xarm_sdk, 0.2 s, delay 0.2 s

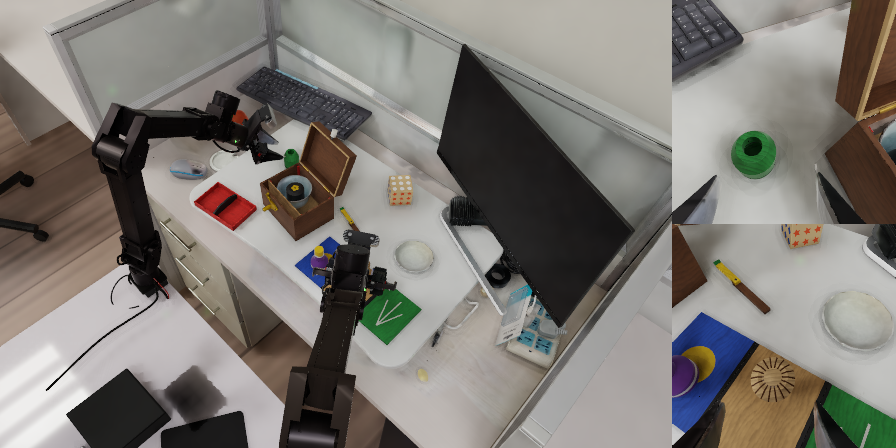R 321 -93 96, 66 39 -64, 51 -86 -1, 55. L 442 327 80, 68 -44 -59, -48 -87 10, 61. Camera -150 -491 1063, 43 43 -79, 71 -70 0
right.set_servo_cartesian([321.1, -92.8, 96.5, -179.5, -50.1, 30.2])
right.set_gripper_position(539)
left.set_servo_cartesian([441.9, 327.2, 79.9, 170.8, -53.5, -21.4])
left.set_gripper_position(594)

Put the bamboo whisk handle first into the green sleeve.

right.set_servo_cartesian([321.1, -92.8, 96.3, -179.5, -50.1, 30.1])
right.set_gripper_position(533)
left.set_servo_cartesian([453.4, 336.9, 47.6, 179.6, -60.2, -32.0])
left.set_gripper_position(604)
